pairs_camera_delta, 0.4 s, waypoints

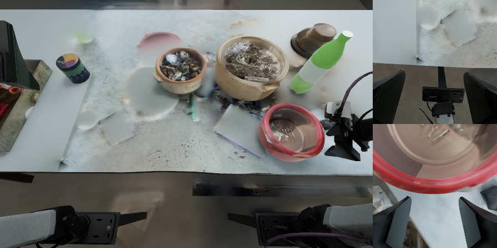R 458 60 525, -43 24 87, 43 -79 43, 71. L -359 -83 334, -1 -2 100, 100 -2 1, 85. Camera 564, 0 -45 -89

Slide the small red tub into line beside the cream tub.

R: position x=-33 y=-4 z=+26 rotation rx=+1.8 ry=-2.1 rz=+0.8 grip=-1 | L: position x=+0 y=+0 z=+0 grip=+1
